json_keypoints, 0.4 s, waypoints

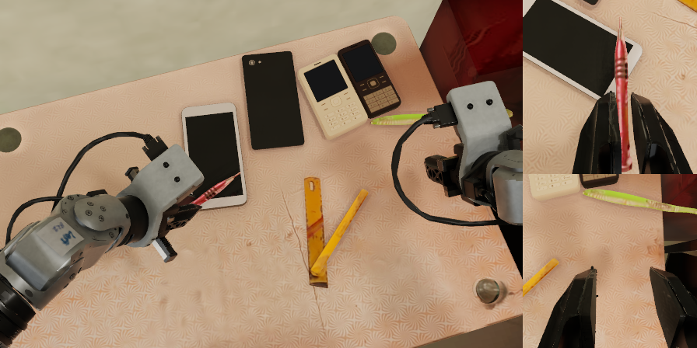R 284 -270 99, 50 1 -87, 2 -100 0, 38. L 311 28 53, 26 -59 -77, -90 -43 2, 10. Camera 98 -10 735, 32 -7 -94, -22 -98 0
{"right": {"points": [224.4, -271.3, 203.1, 283.3, -241.2, 98.8, 284.5, -299.6, 99.0]}, "left": {"points": [279.9, 98.7, 145.3, 296.9, 22.0, 53.3, 324.4, 34.9, 52.6]}}

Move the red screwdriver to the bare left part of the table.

{"right": {"points": [224.6, -271.5, 203.3, 283.4, -241.5, 98.9, 284.6, -299.6, 99.1]}, "left": {"points": [313.6, 192.4, 143.3, 338.1, 116.8, 52.8, 356.1, 125.4, 52.7]}}
